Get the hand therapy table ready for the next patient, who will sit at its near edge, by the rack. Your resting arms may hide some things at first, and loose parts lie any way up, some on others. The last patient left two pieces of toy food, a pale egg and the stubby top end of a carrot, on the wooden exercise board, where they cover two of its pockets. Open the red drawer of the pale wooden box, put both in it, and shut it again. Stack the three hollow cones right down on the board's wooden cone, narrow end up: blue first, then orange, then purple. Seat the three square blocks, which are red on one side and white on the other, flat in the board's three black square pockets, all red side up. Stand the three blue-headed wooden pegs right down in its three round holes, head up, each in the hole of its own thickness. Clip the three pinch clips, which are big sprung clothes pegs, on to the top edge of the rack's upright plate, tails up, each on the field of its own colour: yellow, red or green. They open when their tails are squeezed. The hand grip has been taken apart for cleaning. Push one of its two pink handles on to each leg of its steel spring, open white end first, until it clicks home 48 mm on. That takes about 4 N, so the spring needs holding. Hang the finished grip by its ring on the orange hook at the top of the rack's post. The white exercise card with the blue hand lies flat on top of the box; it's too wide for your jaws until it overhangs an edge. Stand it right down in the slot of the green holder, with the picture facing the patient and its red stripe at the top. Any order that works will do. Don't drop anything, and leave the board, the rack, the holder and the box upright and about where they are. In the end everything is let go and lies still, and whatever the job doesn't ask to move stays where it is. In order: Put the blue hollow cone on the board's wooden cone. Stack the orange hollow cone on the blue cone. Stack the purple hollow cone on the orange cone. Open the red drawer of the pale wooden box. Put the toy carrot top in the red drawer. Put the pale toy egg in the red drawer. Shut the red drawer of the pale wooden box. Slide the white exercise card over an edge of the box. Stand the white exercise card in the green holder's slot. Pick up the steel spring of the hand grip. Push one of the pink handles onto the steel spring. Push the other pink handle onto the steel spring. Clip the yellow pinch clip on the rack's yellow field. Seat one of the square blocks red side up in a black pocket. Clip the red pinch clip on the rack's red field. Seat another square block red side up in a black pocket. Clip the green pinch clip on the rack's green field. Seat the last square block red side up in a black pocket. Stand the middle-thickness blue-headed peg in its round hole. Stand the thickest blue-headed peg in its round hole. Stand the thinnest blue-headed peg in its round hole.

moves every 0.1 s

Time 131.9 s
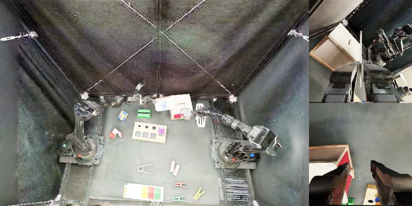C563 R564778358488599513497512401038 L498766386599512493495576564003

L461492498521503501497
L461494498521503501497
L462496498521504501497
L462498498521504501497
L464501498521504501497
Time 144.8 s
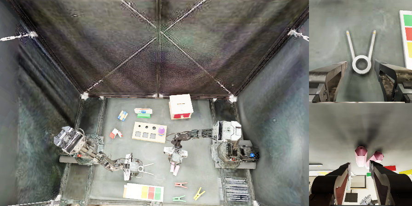C563 R524801288486575435598501480033 L471804283568573498502500600050

L500505500
L501505500
L502505499
L502503498
L502504499
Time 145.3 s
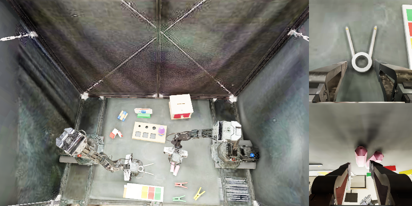C563 R524801288486575435598501480033 L470806283568574499502499600050

L501507499
L502504499
hold
hold
hold
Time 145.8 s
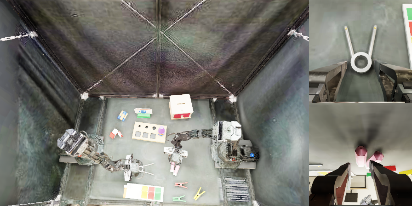C563 R524801288486575435598501480033 L471807282568573499502499600050

hold
L501501500500500501460
L500501499500500501460
L500501501500500501463
L500501501500500501463
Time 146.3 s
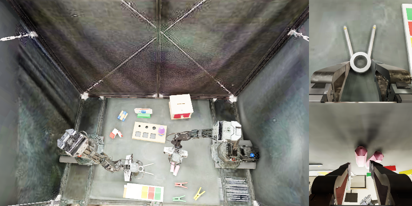C563 R524801288486575435598501480033 L471808282568573499502499600038

L501501501500500501463
hold
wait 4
R500503500
R500506500
R501506500
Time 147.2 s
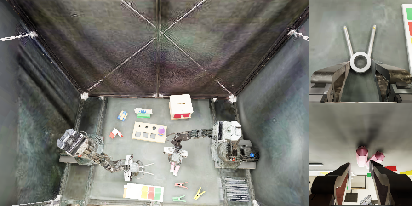C563 R524801289485575435598502480033 L471808282568573499502499600038

R502509500
R501511500
R502510500
R502510500499500498500
R503511499
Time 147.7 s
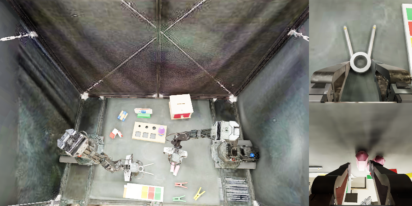C563 R524804288486575435598502480033 L471808282568573499502499600038

R502510500
R502510500
R502511500
R501510500
R502507500
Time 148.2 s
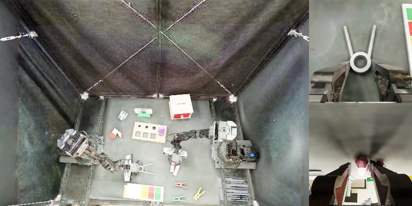C563 R524806288486575435598501480033 L471808282568573499502499600038

R502505500
R502504500
R502504500
R502504500
R502503500
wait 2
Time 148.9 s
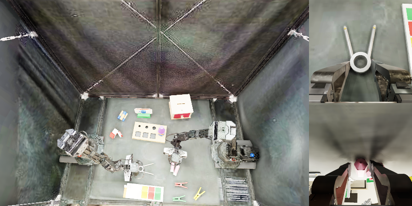C563 R524807288487575435598501480033 L471808282568573499502499600038

R500500500500500499468 L500498501
R499500500500500499468 L500495501
R500500500500500499479 L501491501
R500500500500500499479 L501491500
R499500500500500500479 L503492500
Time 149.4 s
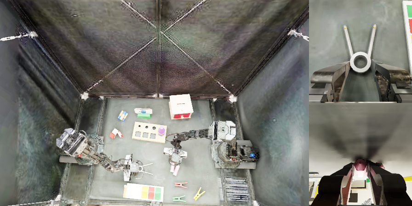C563 R524807288487574435598500480021 L469807282566575499503499600038

L504492500
L504492499
L505492500
L505492499
L505493500
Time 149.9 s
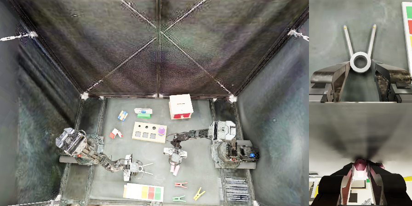C563 R524807288487574435598500481021 L470806282566575499503499600038

L504495500
L503497500
L502498499
L501499499
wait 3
R501495500 L501494500
